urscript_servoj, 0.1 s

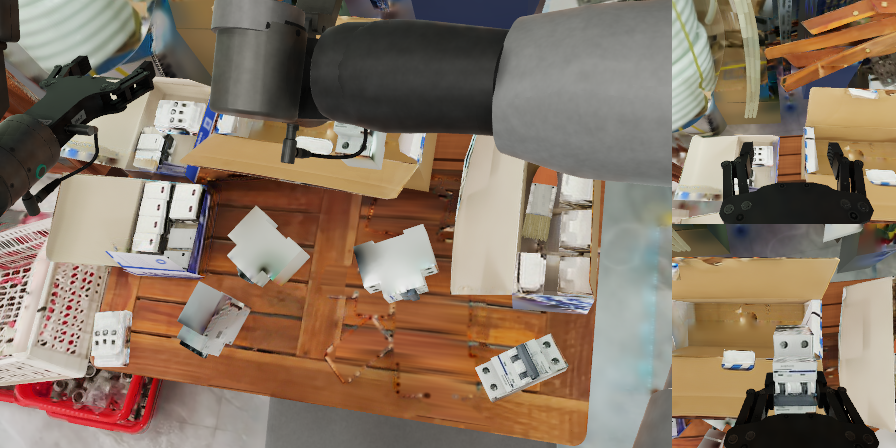R joints 80 21 -97 -97 148 1 -80, 439 -29 222, 34 -4 -94, -16 -99 -1, 37. L joints 7 16 0 -125 -19 61 3, 474 225 276, 82 -10 -56, -14 -99 -3, 72. Camera 126 -187 839, 28 26 -92, 6 -97 -25
servoj([1.3956, 0.3626, -1.6965, -1.6960, 2.5873, 0.0126, -1.3887]) # right
rq_move(125) # right
servoj([0.1144, 0.2754, -0.0070, -2.1899, -0.3271, 1.0683, 0.0508]) # left
rq_move(0) # left

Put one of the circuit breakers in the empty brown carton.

servoj([1.3938, 0.3353, -1.7114, -1.6589, 2.5901, -0.0153, -1.3900]) # right
rq_move(175) # right
